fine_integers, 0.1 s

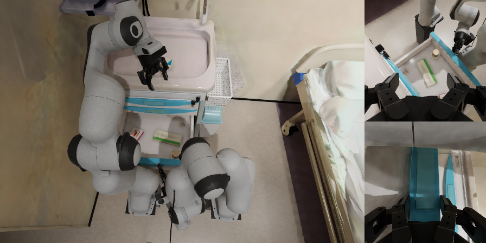R 97 150 169, 88 48 9, -9 -1 100, 49. L 374 149 567, -33 -33 -88, -78 63 6, 78. Camera -174 28 1250, 47 1 -88, 6 -100 2
9724,14979,16928,8491,14952,15914,4915,37359,14865,56651,11710,-24036,2161,7845

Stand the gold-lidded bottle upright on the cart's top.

8460,15281,16837,8397,15148,16064,872,32486,13630,53060,9629,-25214,2006,7852
